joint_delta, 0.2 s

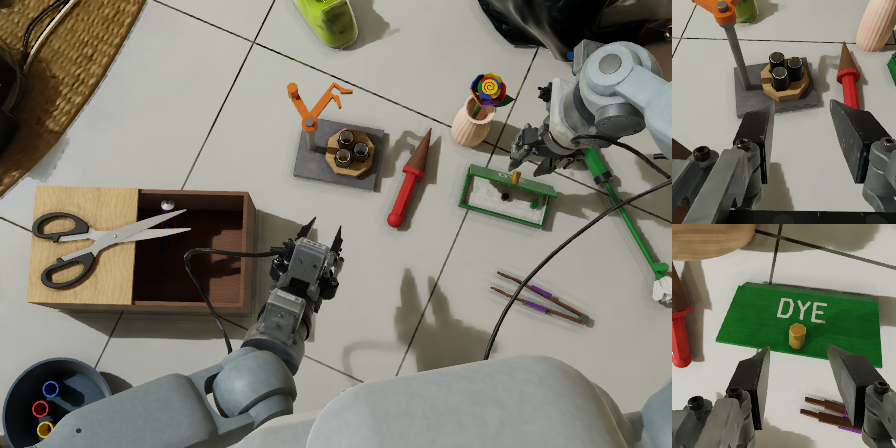R joints -21 35 -46 82 140 -41 47, 371 -277 111, -11 22 -97, -31 -94 -17, 40. L joints 51 -41 52 -113 -44 3 -43, 322 32 185, 70 -40 -59, -50 -87 -1, 36. Camera 115 53 1435, 16 -3 -99, -17 -99 0

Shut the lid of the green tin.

R549538460433568498546499 L500500500500500500500501
